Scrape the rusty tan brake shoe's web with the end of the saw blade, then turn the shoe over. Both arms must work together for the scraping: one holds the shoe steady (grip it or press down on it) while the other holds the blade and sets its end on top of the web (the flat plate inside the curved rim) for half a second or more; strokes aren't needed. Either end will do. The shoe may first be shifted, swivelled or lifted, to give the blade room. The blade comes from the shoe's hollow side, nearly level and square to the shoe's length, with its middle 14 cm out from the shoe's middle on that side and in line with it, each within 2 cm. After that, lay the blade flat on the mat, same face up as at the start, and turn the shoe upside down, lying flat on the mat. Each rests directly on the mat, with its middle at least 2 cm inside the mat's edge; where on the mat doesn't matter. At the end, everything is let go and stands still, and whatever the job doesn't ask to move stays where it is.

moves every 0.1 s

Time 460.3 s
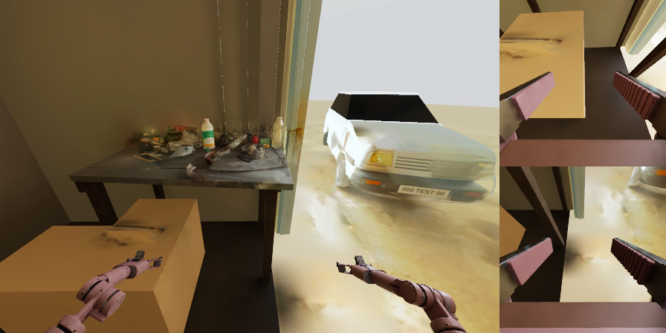C525 R615691384500567574600500500082e616634257 L388686389498564577600503500081e385633259 E500524

R500493500e500493500 L500493500e500493500 B500500499
R502485501e501486500 L499489497e501486499
R502482500e501482500 L499485497e501483499
R502482500e500482500 L499484498e500482499
R502482501e500482500 L500484499e500482500
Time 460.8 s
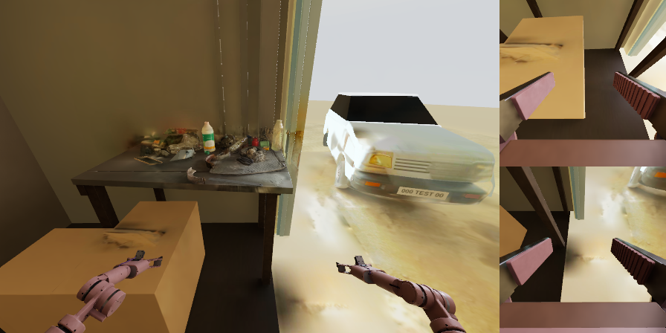C525 R615691384499567574600500500082e616635257 L388685389498564577600503500081e385634259 E500524

R501482501e500483501 L500484499e501483500
R501482500e501483500 L499483499e501483500
R501482500e501482500 L499483499e500482500
R501482500e500482500 L500484499e500482500
R502481501e500483500 L500484499e500483500
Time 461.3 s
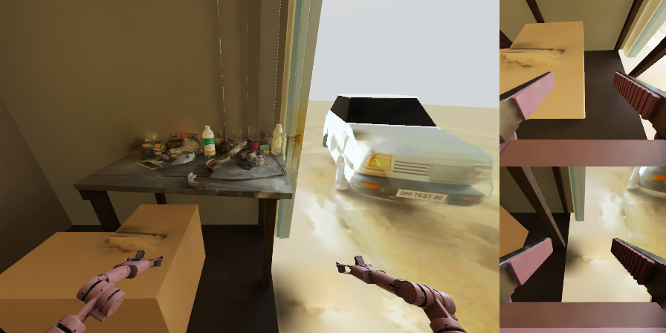C525 R615691384499567574600501500082e616635256 L388685389498564577600504499081e385634259 E500524

R502481501e501483501 L500483499e500483500
R501482500e501482500 L500483499e500482500
R501482500e500482500 L499484499e501482500
R501482501e500482500 L499484499e501483500
R501482501e501483500 L500483499e500483500
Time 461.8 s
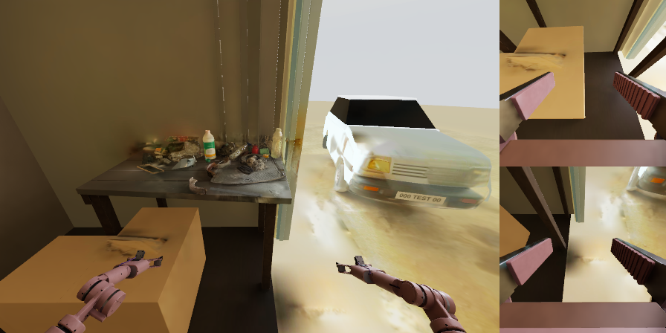C525 R615691384499567574600501500082e616635257 L388685389498564577600503500081e385634259 E500524

R501482500e501483500 L500483499e500483500
R501482500e500482500 L500484499e500482500
R502482500e500482500 L499484499e500482500
R502481501e500482500 L499483499e501482500
R501482501e501482501 L500483499e501483500
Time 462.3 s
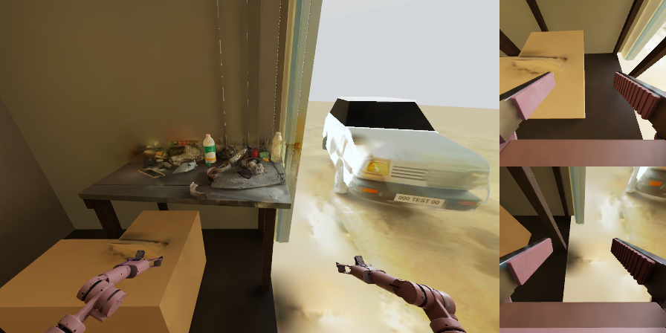C525 R615691384499567574600500500082e616635256 L388685389498564577600503500081e385634259 E500524

R501482500e501483500 L500484499e500483500
R501482500e500483500 L499484499e500483500
R501482500e500482500 L499484499e500482500
R501482501e501482500 L500484499e500482500
R501482501e501482501 L500483499e501483500
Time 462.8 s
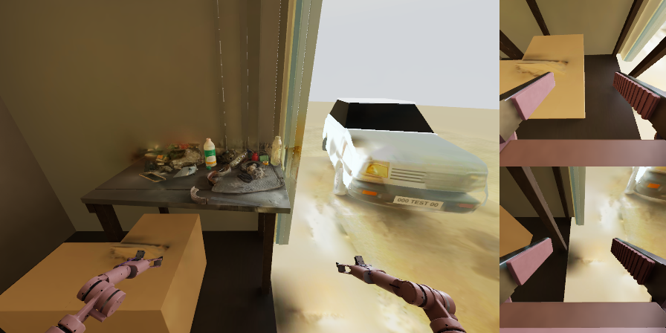C525 R615691384499567574600501500082e616635256 L388686389498564577600503500081e385634259 E500524

R502482500e500483500 L500483499e501483500
R502482500e500482500 L499484499e500482500
R501482501e500482500 L499484499e500482500
R501484501e501485501 L500485499e500485500
R502491500e501492500 L500492499e500492500
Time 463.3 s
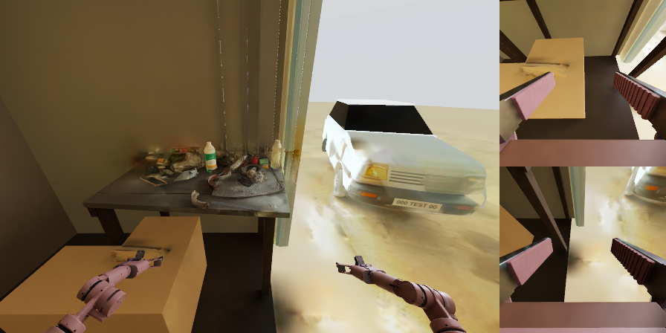C525 R615691384499567574600501500082e616635256 L388685389498564577600503500081e385634259 E500524

R502497500e500497500 Le500497500
Re500499500 Le501499500
Re501499500 Le501499500
Re501499501 Le500499500
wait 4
R493491495498497499495 L506493499499500499494
R487482490496494498495 L512487499497501499494
R479470483494491496492 L522474498495503497489
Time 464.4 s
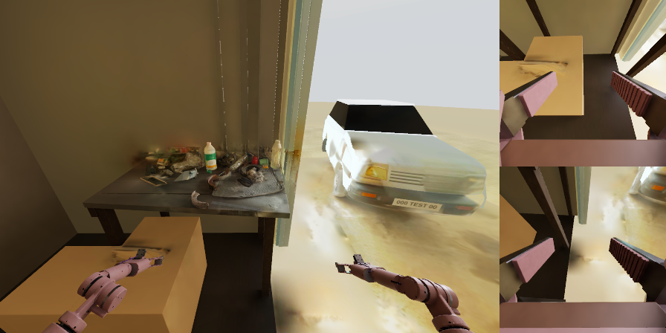C525 R610686380496571570600499507077e618634258 L392682387500567574600501499075e385633262 E500524

R471460477492488495495 L531463498494503496492
R469456476492486495492 L534459498494503496489
R469456477492486494494 L535460497494504496493
R469456478492487494492 L534458499494503496489
R469456477492487495495 L534457499494503495493
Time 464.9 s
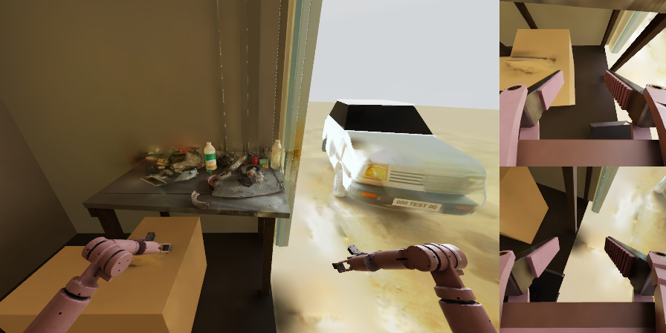C525 R593664366488583554594492533066e621631272 L409662384509577564600494494059e389631278 E500524

R469455477492486495492 L535458498494503495489
R468454478492486495494 L535458499494503496493
R468455479492487495492 L535458499494504496489
R468456479492487495495 L533459498494503496493
R475464485495489496492 L525467500496502496489
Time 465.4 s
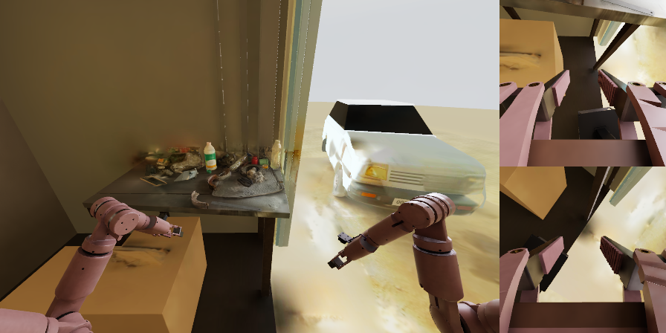C525 R577641352485592536582491557055e614620299 L427641382518583553598485489043e399622298 E500524

R483474491497492497494 L517477501498502497492
R491488495498496499500e499486515 L509489500499501499495
R497496500e506495505 L503496501
hold
hold
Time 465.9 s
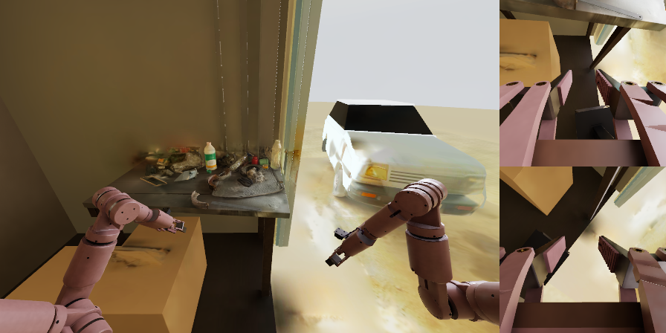C525 R573637350484593533578492562051e612614307 L430637382521583551598483488037e402618303 E500524

hold
B505500500
B510500500
B515501500
B518501500
B519501500
B519501500
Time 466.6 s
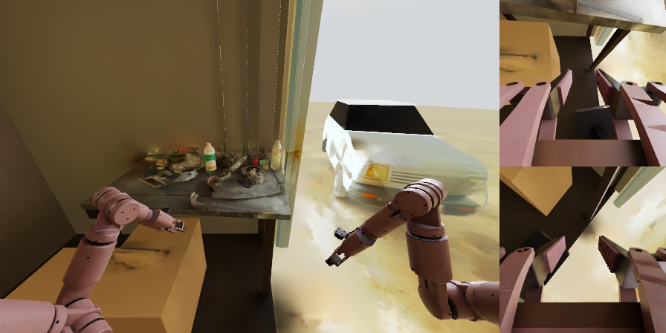C525 R573637350484593533578492562051e612614306 L430637382521583551598483488037e402618303 E500524

B519501500
B519502500
B519502500
B519502500
B519502500
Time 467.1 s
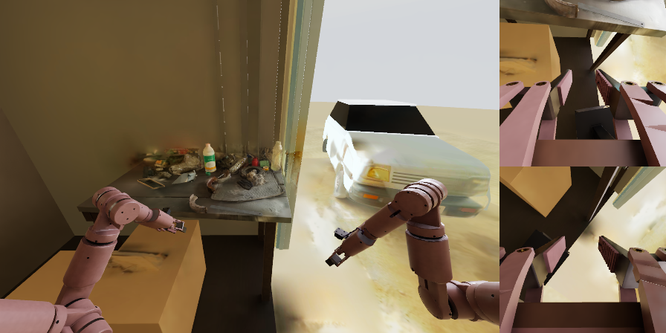C525 R573637350484593533578492562051e612614306 L430637382521583551598483488037e402618303 E500524

B519502500
B519502500
B519502500
B519502500
B519502500
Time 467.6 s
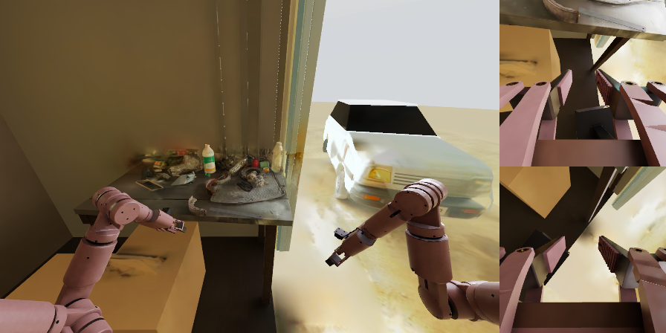C525 R573637350484593533578492562051e612614306 L430637382521583551598483488037e402618303 E500524

B519502500
B519502500
B519502500
B519502500
B519502500
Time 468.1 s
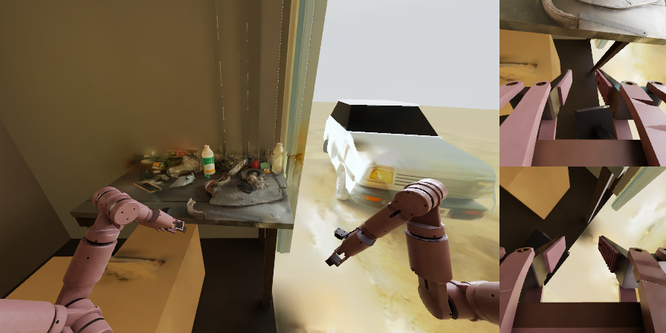C525 R573637350484593533578492562051e612614306 L430637382521583551598483488037e402618303 E500524

B519502500
B519502500
B519502500
B519502500
B519502500
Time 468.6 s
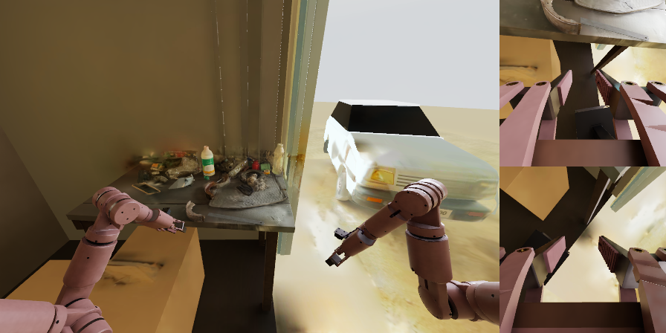C525 R573637350484593533578492562051e612614306 L430637382521583551598483488037e402618303 E500524

B519502500
B519502500
B519502500
B519502500
B519502500
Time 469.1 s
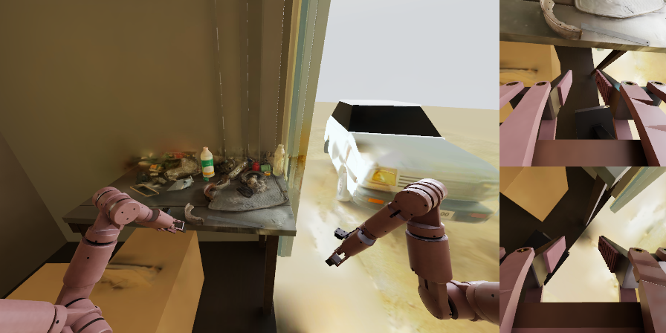C525 R573637350484593533578492562051e612614306 L430637382521583551598483488037e402618303 E500524

B519502500
B519502500
B520502500
B520502500
B520503500
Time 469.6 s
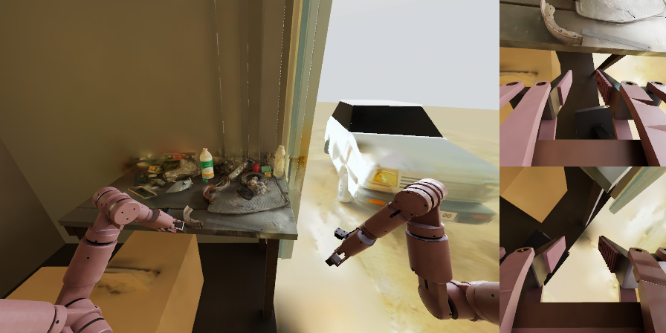C525 R573637350484593533578492562051e612614306 L430637382521583551598483488037e402618303 E500524

B519503500
B519502500
B519502500
B519502500
B519502500
